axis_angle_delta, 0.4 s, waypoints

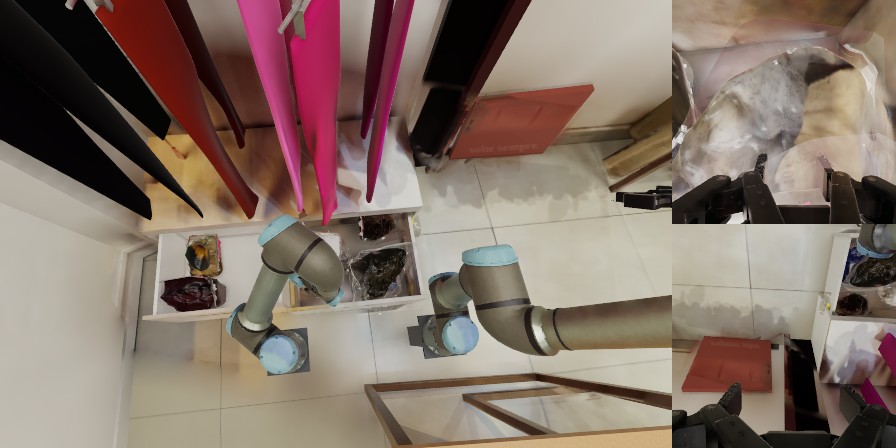R 268 -577 1103, 48 0 -88, -4 100 -2, 88. L 358 146 241, 0 0 -100, 12 99 0, 47. Camera 41 109 1764, 32 -3 -95, -10 -100 0

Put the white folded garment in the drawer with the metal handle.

left position: 0.0 0.0 -3.6; rotation: -0.37 -0.67 -0.64 0.1; gripper: 4.7
